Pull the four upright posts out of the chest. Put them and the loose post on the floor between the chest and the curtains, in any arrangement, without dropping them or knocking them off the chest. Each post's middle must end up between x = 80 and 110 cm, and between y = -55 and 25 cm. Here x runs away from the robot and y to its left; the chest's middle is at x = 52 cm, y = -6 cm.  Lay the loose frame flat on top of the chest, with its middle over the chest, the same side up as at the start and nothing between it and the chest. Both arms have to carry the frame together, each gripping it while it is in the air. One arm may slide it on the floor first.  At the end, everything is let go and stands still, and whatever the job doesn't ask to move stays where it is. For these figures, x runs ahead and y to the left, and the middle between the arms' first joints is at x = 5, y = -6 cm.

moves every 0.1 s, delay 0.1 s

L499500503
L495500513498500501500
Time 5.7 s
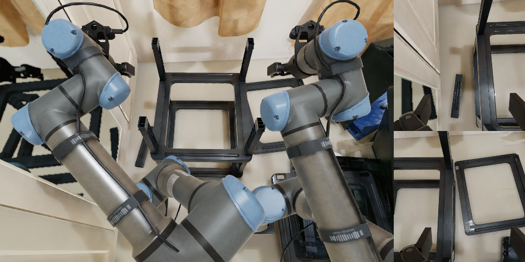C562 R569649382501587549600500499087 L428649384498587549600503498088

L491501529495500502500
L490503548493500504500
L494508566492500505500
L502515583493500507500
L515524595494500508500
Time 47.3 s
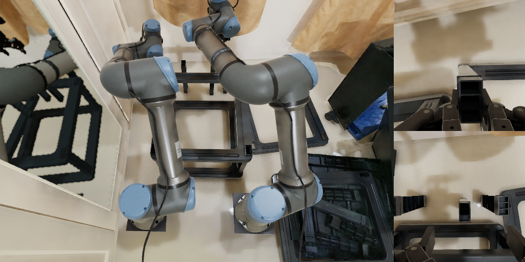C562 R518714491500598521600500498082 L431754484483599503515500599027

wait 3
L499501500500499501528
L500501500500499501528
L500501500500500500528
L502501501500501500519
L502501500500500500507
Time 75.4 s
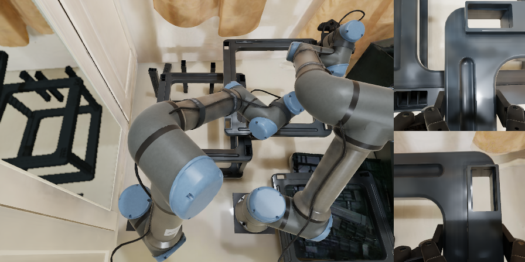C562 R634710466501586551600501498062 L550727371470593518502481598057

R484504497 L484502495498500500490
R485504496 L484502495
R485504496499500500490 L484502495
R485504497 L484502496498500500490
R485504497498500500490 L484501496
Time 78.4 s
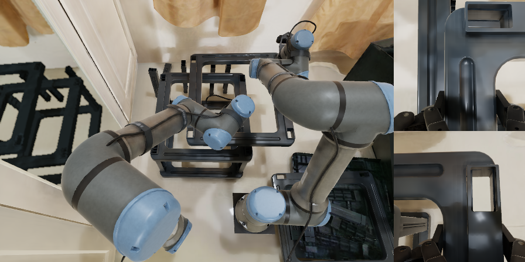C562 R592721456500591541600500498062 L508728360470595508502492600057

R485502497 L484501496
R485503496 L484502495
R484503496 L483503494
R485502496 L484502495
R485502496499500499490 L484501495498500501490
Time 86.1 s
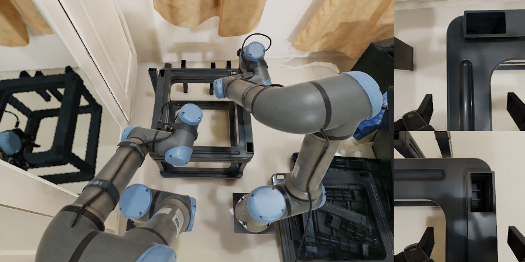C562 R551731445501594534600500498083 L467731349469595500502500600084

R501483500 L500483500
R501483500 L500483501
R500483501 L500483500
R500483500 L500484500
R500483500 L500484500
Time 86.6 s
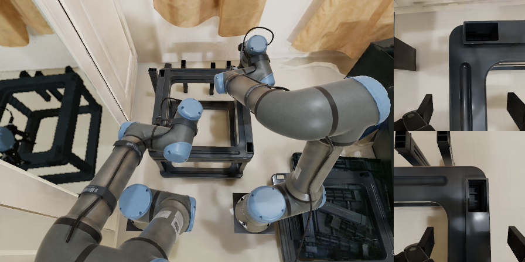C562 R551724445501594534600500498083 L467723348469595500502500600084

R500484500 L500484500
R500490500 L500489500
R500495500 L500495500
hold
hold
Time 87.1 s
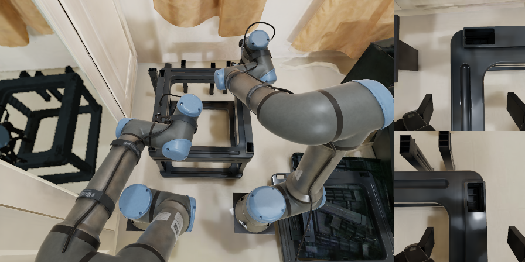C562 R551719445501594534600500498083 L467719348469595500502500600084

hold
hold
hold
hold
hold
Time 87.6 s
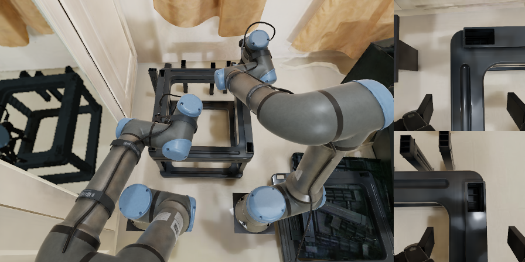C562 R551719445501594534600500498083 L467718348469595500502500600084

hold
hold
hold
hold
hold
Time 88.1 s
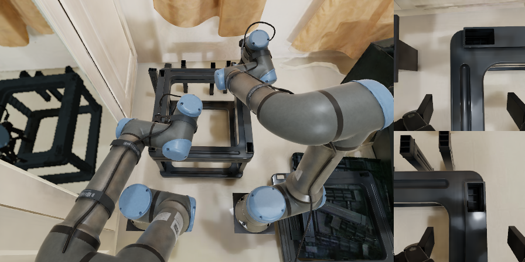C562 R551719445501594534600500498083 L467718348469595501502500600084

done
